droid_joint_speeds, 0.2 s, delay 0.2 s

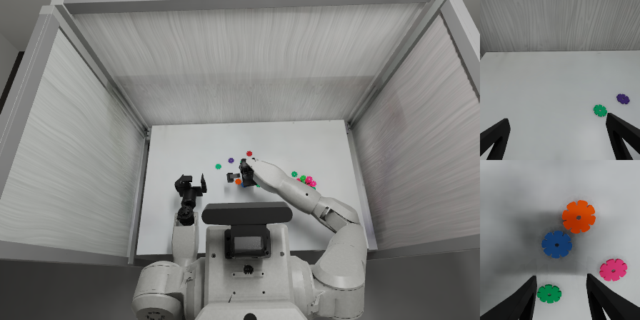R joints -31 -28 61 96 49 -48 89, 467 -17 43, 0 1 -100, 99 14 0, 47. L joints -30 3 2 -125 4 26 0, 452 242 163, 94 -1 -35, 0 -100 2, 89. Camera 39 8 1313, 39 1 -92, -1 -100 -2

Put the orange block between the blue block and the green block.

[0.01, 0.13, 0.01, -0.14, 0.00, -0.02, -0.06, 0.47, 0.00, 0.00, 0.00, 0.00, 0.00, 0.00, 0.00, 0.01]
